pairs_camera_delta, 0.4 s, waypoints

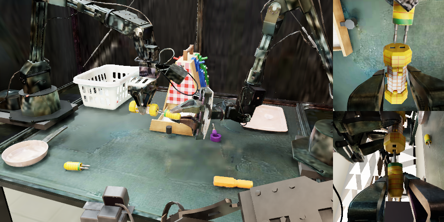R 22 11 759, -97 1 -25, -10 90 43, 19. L -63 -10 786, 1 91 42, -28 40 -87, 26. Camera 432, 0 -92 -40

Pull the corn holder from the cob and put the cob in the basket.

R: position x=+15 y=+4 z=-3 rotation rx=-0.4 ry=+0.3 rz=-0.2 grip=-19 | L: position x=-1 y=+1 z=+1 rotation rx=+0.0 ry=-0.1 rz=+0.2 grip=-26
